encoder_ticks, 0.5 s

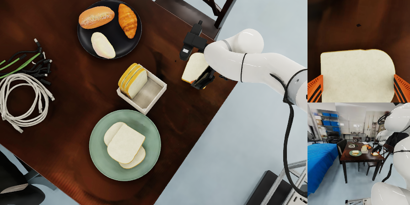R joints -23 -39 -88 16 -36 -45, 702 -243 21, 30 6 -95, 18 -98 0, 119. Camera 558 249 1429, 15 -20 -97, -81 -58 0
1781,1604,1046,2233,1634,1534,119

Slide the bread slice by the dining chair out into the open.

1778,1596,1062,2248,1663,1518,142
